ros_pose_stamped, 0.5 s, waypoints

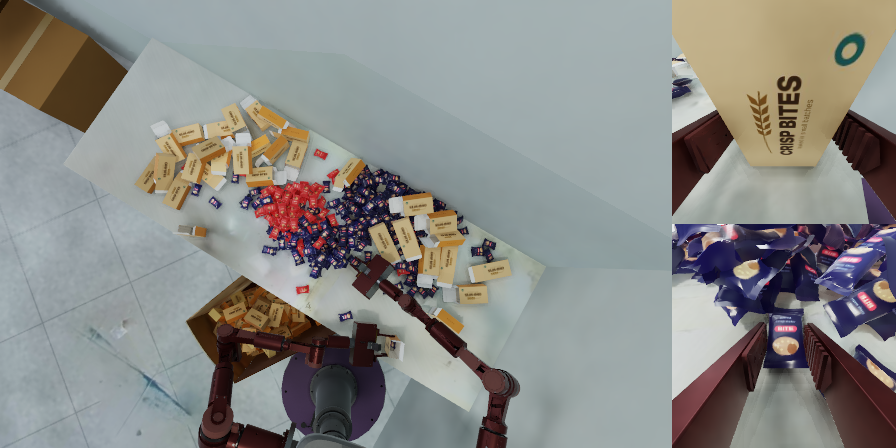R 596 107 17, 27 66 -70, 92 -38 -1, 29. L 323 -116 56, 16 -95 -28, -99 -17 1, 67. Camera 585 188 1441, 10 3 -99, 29 -96 0
right_pose: {position: {x: 0.5956, y: 0.1074, z: 0.0166}, orientation: {x: -0.767, y: -0.510, z: -0.321, w: 0.220}}
right_gripper: {position: 0.0287}
left_pose: {position: {x: 0.3226, y: -0.1165, z: 0.0564}, orientation: {x: 0.616, y: -0.513, z: 0.454, w: 0.389}}
left_gripper: {position: 0.0668}

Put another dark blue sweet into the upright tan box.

right_pose: {position: {x: 0.5961, y: 0.1059, z: 0.0401}, orientation: {x: -0.767, y: -0.510, z: -0.321, w: 0.220}}
right_gripper: {position: 0.0244}
left_gripper: {position: 0.0637}
